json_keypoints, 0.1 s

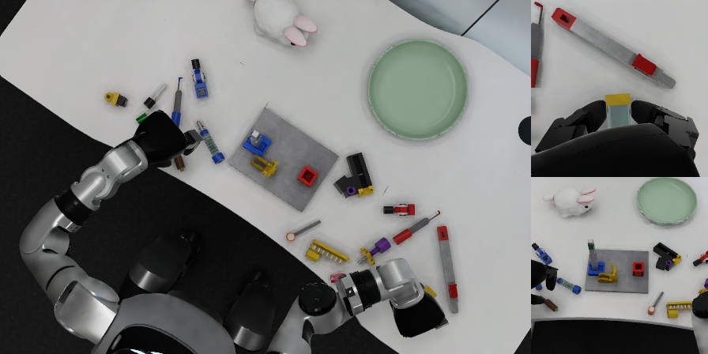R 279 -356 32, 31 -12 -94, -36 -93 0, 24, tips -10 59 134, -11 91 131, -47 33 64. L 278 189 80, -9 -15 -98, 86 -51 0, 25, tips 5 65 124, 7 97 131, 44 39 55. Camera 242 -26 1392, 6 4 -100, 50 -87 0
{"right": {"points": [241.4, -341.3, 145.1, 286.5, -335.3, 32.0, 271.0, -376.0, 32.0], "thumb": [-10.0, 59.0, 133.6], "index": [-10.7, 91.1, 131.4], "middle": [-46.7, 32.7, 64.2]}, "left": {"points": [288.2, 207.5, 198.4, 297.1, 177.7, 80.4, 258.6, 200.7, 80.2], "thumb": [5.2, 65.3, 123.9], "index": [7.4, 97.3, 130.7], "middle": [44.0, 38.6, 54.9]}}

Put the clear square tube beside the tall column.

{"right": {"points": [244.3, -340.7, 145.1, 286.6, -345.7, 32.5, 279.6, -364.4, 32.5], "thumb": [-10.0, 59.2, 133.5], "index": [-10.9, 91.9, 131.6]}, "left": {"points": [288.2, 207.4, 198.5, 299.5, 176.3, 80.4, 256.2, 202.2, 80.2], "thumb": [5.1, 65.6, 123.8], "index": [7.4, 97.2, 130.7]}}
